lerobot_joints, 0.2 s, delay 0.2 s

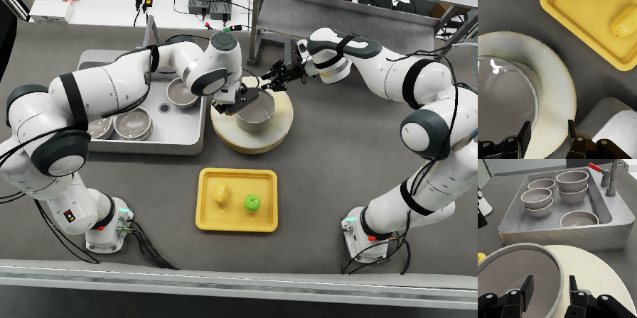R joints 12 14 16 -117 70 133 -108, 506 -84 248, -5 81 -58, 100 -1 -10, 46. L joints -52 8 0 -108 0 119 88, 367 41 273, 1 -3 -100, -63 78 -4, 47. Camera -190 7 1220, 35 0 -94, 4 -100 1
{"right_j1.pos": 11.8, "right_j2.pos": 14.2, "right_j3.pos": 16.4, "right_j4.pos": -117.5, "right_j5.pos": 69.8, "right_j6.pos": 132.9, "right_j7.pos": -108.4, "right_grip.pos": 52, "left_j1.pos": -52.5, "left_j2.pos": 8.2, "left_j3.pos": 0.1, "left_j4.pos": -108.2, "left_j5.pos": -0.3, "left_j6.pos": 119.3, "left_j7.pos": 88.4, "left_grip.pos": 53}

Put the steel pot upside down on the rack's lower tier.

{"right_j1.pos": 14.1, "right_j2.pos": 22.3, "right_j3.pos": 17.9, "right_j4.pos": -112.6, "right_j5.pos": 72.3, "right_j6.pos": 137.3, "right_j7.pos": -111.9, "right_grip.pos": 51, "left_j1.pos": -51.0, "left_j2.pos": 2.2, "left_j3.pos": 2.1, "left_j4.pos": -118.2, "left_j5.pos": 0.8, "left_j6.pos": 124.4, "left_j7.pos": 85.4, "left_grip.pos": 52}
